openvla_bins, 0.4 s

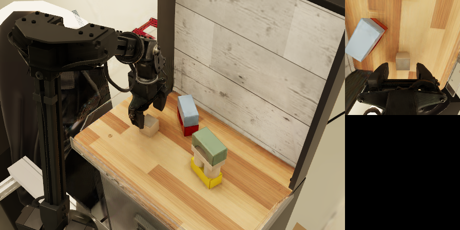R -46 -4 846, 0 66 75, -61 59 -53, 51. Camera 677, 0 -67 -74

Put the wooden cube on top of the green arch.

127 143 144 127 127 127 55
